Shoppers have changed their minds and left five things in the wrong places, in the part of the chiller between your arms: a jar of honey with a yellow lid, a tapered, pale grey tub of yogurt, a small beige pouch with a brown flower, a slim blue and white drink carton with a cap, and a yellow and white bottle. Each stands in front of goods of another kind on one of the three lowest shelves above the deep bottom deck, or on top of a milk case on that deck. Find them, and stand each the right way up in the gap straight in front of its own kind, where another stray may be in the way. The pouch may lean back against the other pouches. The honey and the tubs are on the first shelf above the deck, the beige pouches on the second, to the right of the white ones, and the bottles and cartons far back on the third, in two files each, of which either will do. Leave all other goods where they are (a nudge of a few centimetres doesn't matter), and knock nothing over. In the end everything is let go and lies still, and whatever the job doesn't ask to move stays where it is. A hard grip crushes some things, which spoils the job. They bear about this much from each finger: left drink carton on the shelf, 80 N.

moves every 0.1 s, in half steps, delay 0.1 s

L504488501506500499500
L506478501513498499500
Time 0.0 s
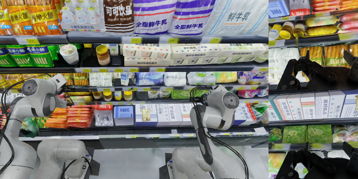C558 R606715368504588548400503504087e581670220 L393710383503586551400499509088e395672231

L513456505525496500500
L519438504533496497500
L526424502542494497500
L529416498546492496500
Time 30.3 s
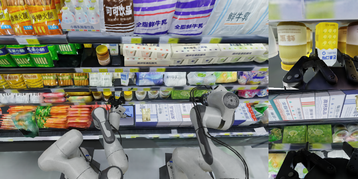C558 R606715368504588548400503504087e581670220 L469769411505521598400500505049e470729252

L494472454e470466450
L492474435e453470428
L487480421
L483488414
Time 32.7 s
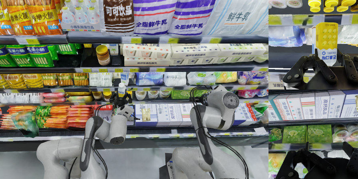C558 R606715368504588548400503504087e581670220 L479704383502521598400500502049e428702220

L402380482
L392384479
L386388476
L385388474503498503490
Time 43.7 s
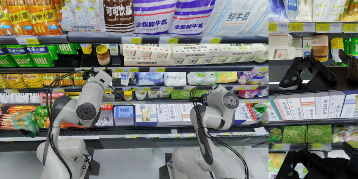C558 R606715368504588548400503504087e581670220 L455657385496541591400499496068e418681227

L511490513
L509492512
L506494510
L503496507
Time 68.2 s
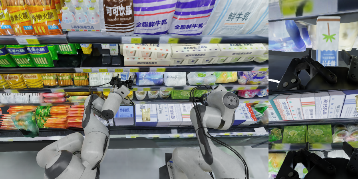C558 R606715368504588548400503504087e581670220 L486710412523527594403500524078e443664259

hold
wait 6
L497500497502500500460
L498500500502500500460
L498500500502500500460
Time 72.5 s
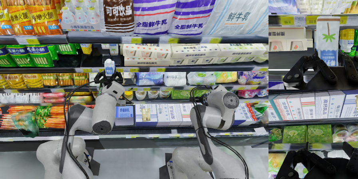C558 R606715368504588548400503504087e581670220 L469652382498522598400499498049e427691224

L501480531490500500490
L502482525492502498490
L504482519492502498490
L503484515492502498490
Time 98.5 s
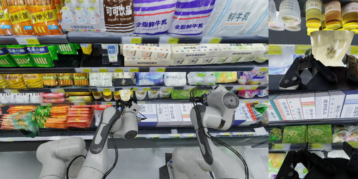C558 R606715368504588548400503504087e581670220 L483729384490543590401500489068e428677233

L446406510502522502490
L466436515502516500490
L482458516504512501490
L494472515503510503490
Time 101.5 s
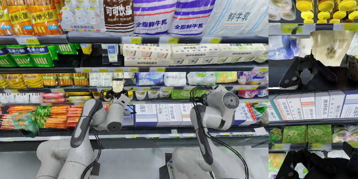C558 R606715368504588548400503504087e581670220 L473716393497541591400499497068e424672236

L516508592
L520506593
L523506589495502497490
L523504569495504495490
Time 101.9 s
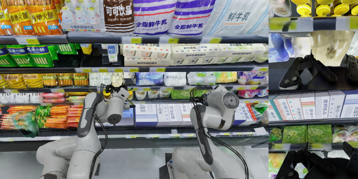C558 R606715368504588548400503504087e581670220 L472717405496541591400498496068e435670244

L523504563497504495490
L522502554497504495490
L521502552497504495490
L520500546497504495490
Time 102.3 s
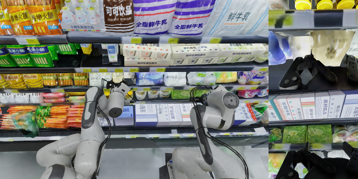C558 R606715368504588548400503504087e581670220 L473717411495541591400498496068e440668251

L519504541497504495490
L519508535497504495490
L520512531497504495490
L518510529499504496490
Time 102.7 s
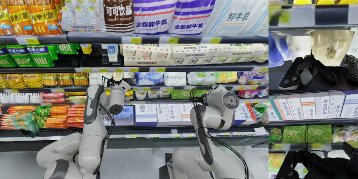C558 R606715368504588548400503504087e581670220 L473718415495542591400498496068e443667255

L519512525499504496490
L518514521499504494490
L517512516499504494490
L515506514500504492490
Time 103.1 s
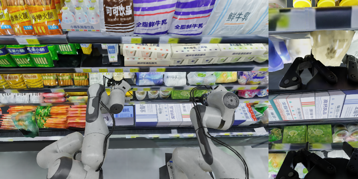C558 R606715368504588548400503504087e581670220 L473720417496542591400497497068e445668256

L514504511499502494490
L514504511497502493490
L514504511497502493490
L514504511497502493490
L512504509497502493490
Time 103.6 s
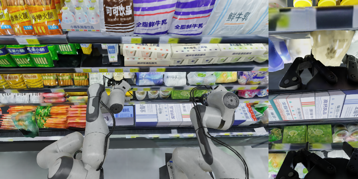C558 R606715368504588548400503504087e581670220 L474720417496542591400497497068e446667257

L510504509499502494490
L507504506
L504504501
L502504498
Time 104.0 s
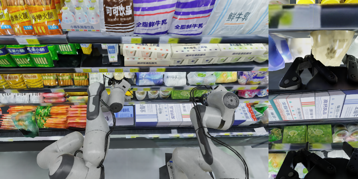C558 R606715368504588548400503504087e581670220 L475720418498542591400500498068e447667259

L501504496
L501504496
L501504496
L501504496
L501504496
L501504496
L501504496
L500504498
L500504498
L501504496500500502520
L501504496500500502520
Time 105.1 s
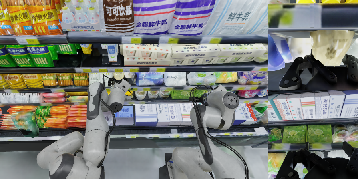C558 R606715368504588548400503504087e581670220 L475720418498542591400500498068e447667259

L501504496500500502520
L497500497500498500513
L491490488
L489488477
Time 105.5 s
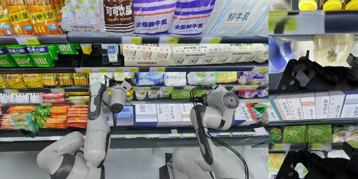C558 R606715368504588548400503504087e581670220 L477722417499543590400500499088e446667258

L489488460
L487488450
L484486445
L482484445
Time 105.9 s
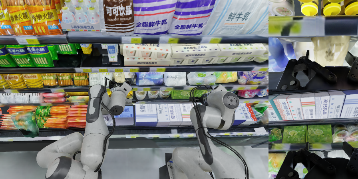C558 R606715368504588548400503504087e581670220 L478723412500544590400500500088e443667254

L482484445
L480484446504494501500
L479480432504494501500
L479478421502494498500
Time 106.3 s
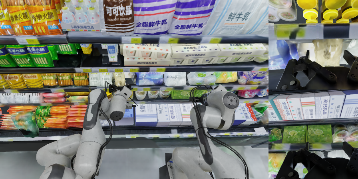C558 R606715368504588548400503504087e581670220 L478722404500544590400499500088e436668247

L478478433
L479478438
L476480445
L477482450
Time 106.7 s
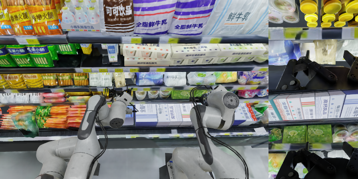C558 R606715368504588548400503504087e581670220 L478720394500543590400500500088e427670239

L478484454
L478486460
L478488470
L479490477
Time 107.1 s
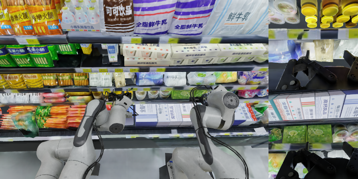C558 R606715368504588548400503504087e581670220 L478719388500543590400500500088e421672235

L478490479
L480490479
L481490477
L481490475
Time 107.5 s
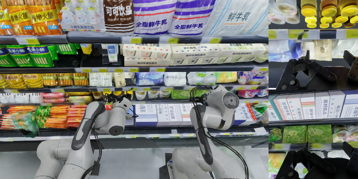C558 R606715368504588548400503504087e581670220 L478719386499543590400500499088e418673233

L482492481
L480492487
L481494494
L481494496
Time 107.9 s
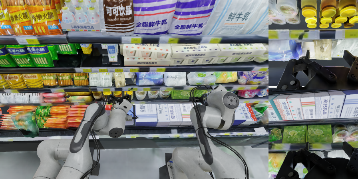C558 R606715368504588548400503504087e581670220 L478719384499542591400500499088e416674231

L482494496
L482494496
L484494496
L491496496
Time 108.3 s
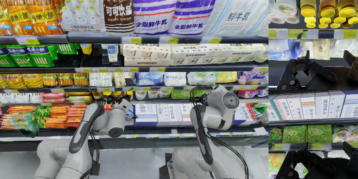C558 R606715368504588548400503504087e581670220 L476718384498543590400501497088e416674231

L494498499
hold
hold
hold
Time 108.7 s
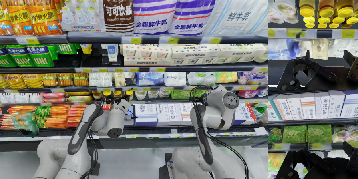C558 R606715368504588548400503504087e581670220 L476718383498543590400501497088e415675230

hold
hold
hold
hold
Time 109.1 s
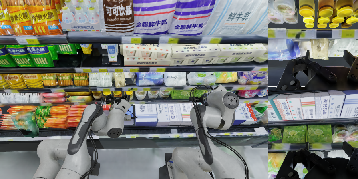C558 R606715368504588548400503504087e581670220 L475718383498543590400500498088e415675230

hold
hold
hold
hold
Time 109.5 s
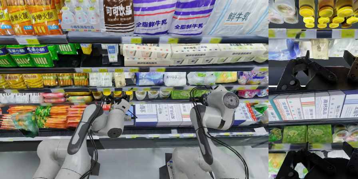C558 R606715368504588548400503504087e581670220 L475718383498543590400500498088e415675230

hold
hold
hold
hold
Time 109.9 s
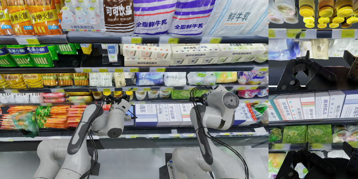C558 R606715368504588548400503504087e581670220 L475718383498543590400500498088e415675230

hold
hold
hold
hold
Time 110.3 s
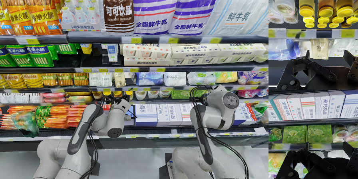C558 R606715368504588548400503504087e581670220 L475718383498543590400500498088e415675230

done
